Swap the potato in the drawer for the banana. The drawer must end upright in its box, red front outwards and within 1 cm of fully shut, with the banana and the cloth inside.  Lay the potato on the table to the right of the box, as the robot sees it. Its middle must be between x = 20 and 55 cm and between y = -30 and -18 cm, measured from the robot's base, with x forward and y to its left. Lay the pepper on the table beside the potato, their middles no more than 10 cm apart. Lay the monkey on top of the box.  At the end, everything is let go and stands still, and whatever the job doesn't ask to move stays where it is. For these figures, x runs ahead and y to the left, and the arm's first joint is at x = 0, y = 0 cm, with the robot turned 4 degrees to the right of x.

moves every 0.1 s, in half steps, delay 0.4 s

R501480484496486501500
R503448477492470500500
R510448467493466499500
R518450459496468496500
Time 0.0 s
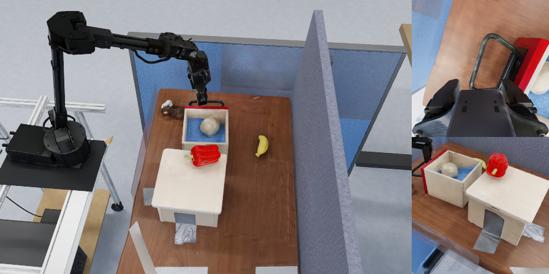C554 R499688425511599508471496595056

R517460458496468499500
R517464460496466499500
R520472458494468500500
R520480455494468503500
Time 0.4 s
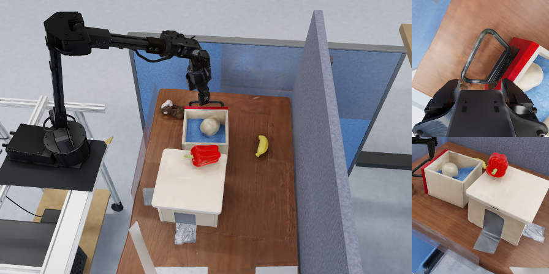C554 R499683419505600505449499586056

R513486476497482500500
R511486477499482499500
R511488475497474500500
R511490475494480500500
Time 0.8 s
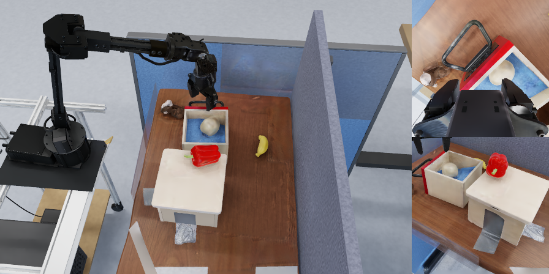C554 R502678410503600503429500571056

R508498483497484500500
R504502493499484499500
R504504493499486499500
R503504494499488499500
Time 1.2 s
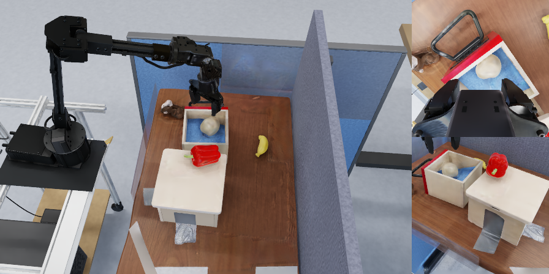C554 R504678405501600502420499560056

R503504494497488497500
R506504494497488497500
R503504494499490499500
R503500497499492499500
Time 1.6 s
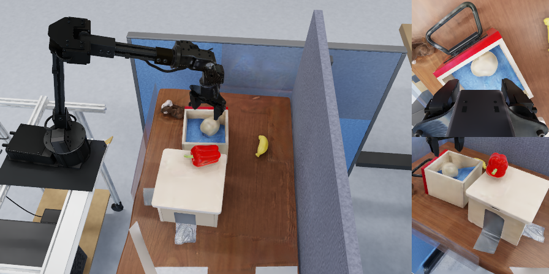C554 R504680403499600502416498554056

R503494500
R501494501
R501492501
R501492501
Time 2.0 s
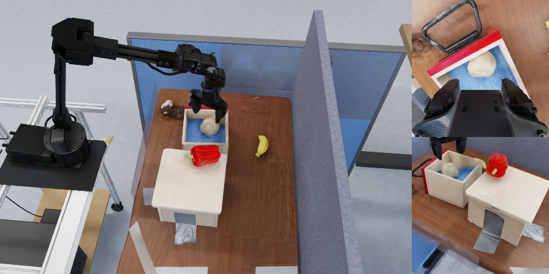C554 R505682402499600501413498550056

R501492501
R501494501
hold
hold
R500514511500492497500
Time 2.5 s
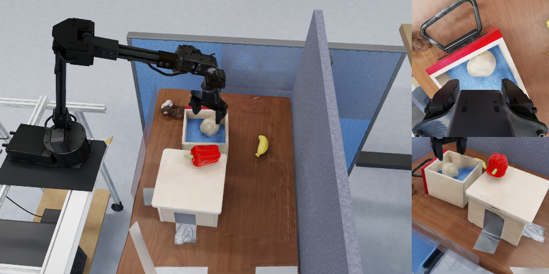C554 R505682402499600500413499549056

R497530520500484497500
R494542511499490501500
R494546508
R494548503
R496544501
R496532501
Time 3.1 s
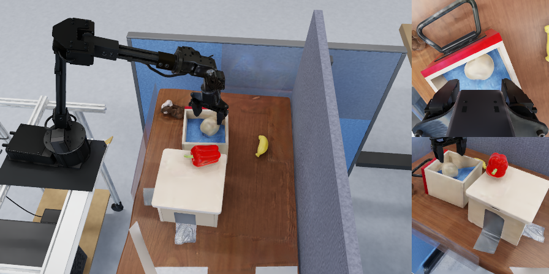C554 R505685403502600500410502544056

R496524501
R497514503
R497508503
R497504503501498501460
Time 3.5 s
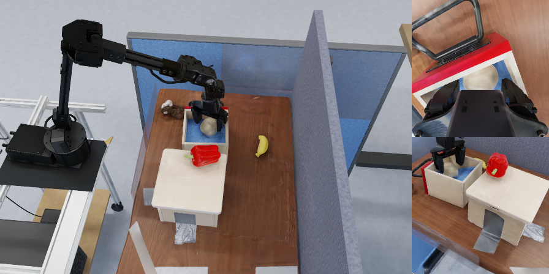C554 R505693403501600500410501544056

R497504503501498501460
R497504503501500501460
R497504503500500500460
R499502501500500500460
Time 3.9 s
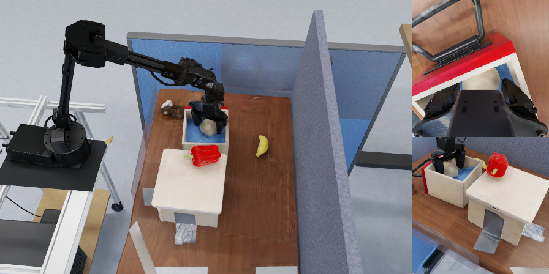C554 R505694403501600500410501543047

R501458504501500499490
R504414501501502496490
R504402496
R511394489501504493490
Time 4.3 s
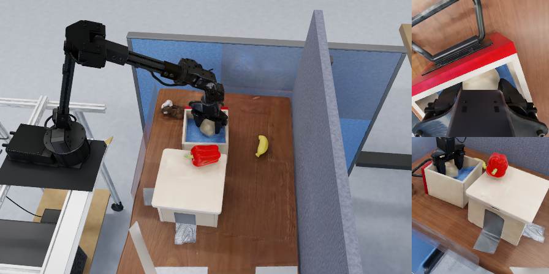C554 R505694403500600500410500543047

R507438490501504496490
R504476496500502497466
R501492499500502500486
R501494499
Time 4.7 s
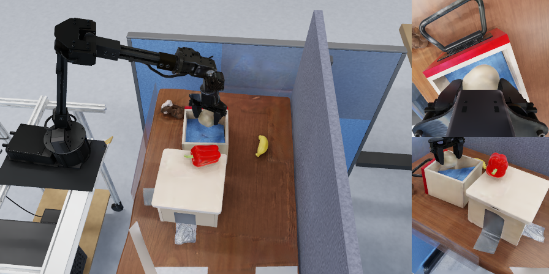C554 R505679403500600499410500543024

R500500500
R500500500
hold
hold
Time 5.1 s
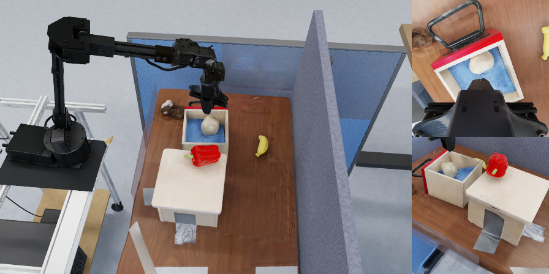C554 R505678403501600499410501543000

R501508499499486501540
R500514500499474501540
R500512500500480500540
R501512501503480500524
R499516504503474503511
R499512504503484503500
R499514501501482501500
R500518500501472501500
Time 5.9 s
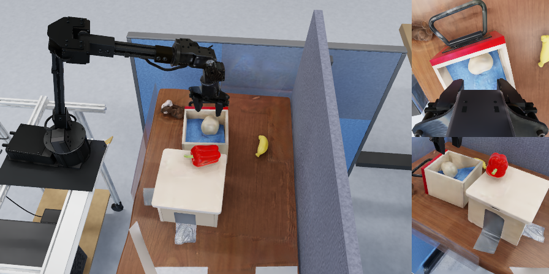C554 R505678403502600500404502527052

R499514499501484501500
R500506500
hold
hold
